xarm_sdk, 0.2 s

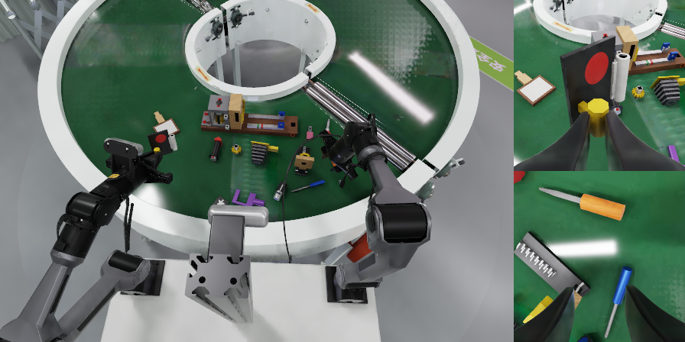R 332 -251 104, 20 10 -98, -80 -56 -22, 39. L 239 225 261, 84 -26 -48, -26 -96 6, 13. Camera -145 -39 921, 47 1 -88, 4 -100 1
right.set_servo_cartesian([332.5, -251.3, 103.8, -167.4, -2.0, -55.7])
right.set_gripper_position(331)
left.set_servo_cartesian([239.0, 224.8, 261.3, 173.2, -61.1, -9.4])
left.set_gripper_position(113)

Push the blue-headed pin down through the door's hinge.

right.set_servo_cartesian([315.2, -254.4, 83.6, -174.2, 5.8, -62.7])
right.set_gripper_position(329)
left.set_servo_cartesian([255.4, 225.4, 281.2, 180.0, -67.8, -15.6])
left.set_gripper_position(0)
